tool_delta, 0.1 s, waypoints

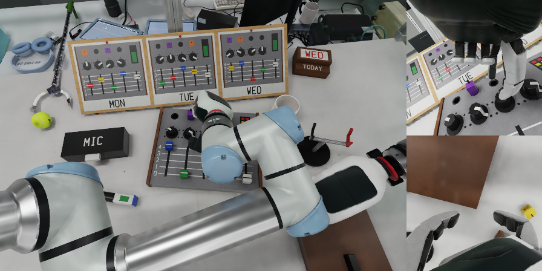R 307 629 89, 0 100 0, -93 0 -37, 47, tips 29 100 208, 30 161 208, 11 102 144, -14 105 142, -31 108 141. L 12 673 379, -26 97 1, 4 0 100, 46, tips -31 93 214, -34 152 215, -14 98 148, 10 103 143, 26 109 141. Camera 779, 0 89 46, 100 0 0

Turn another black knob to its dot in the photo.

R500499500500500500506t499502499i500498500 L499500509500500500506t500501500i500500500l500500500
